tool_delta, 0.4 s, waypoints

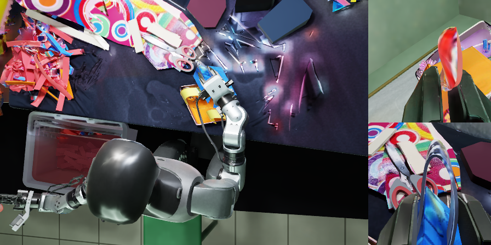R -109 809 147, -56 26 79, 82 2 57, 25. L -747 694 -233, -77 -60 21, 64 -74 23, 6. Camera 934, -21 98 0, 98 21 0

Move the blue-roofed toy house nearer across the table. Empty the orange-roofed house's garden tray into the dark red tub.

R500500500500500500475 L490483489507508462494
